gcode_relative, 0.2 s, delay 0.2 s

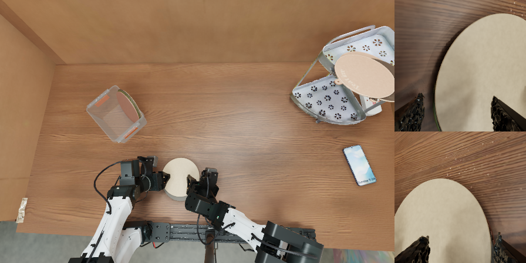R 206 54 42, 64 39 -66, -1 -86 -51, 52. L 209 194 41, 29 -42 -86, 0 -90 43, 55. Camera 152 -10 945, 27 7 -96, 3 -100 -6

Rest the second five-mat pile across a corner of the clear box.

T1 G91 G1 X-1.3 Y-1.9 Z-5.1 A0.0 B0.0 C0.0 S51.0
T2 G91 G1 X-1.7 Y0.2 Z-4.5 A0.0 B0.0 C0.0 S53.6
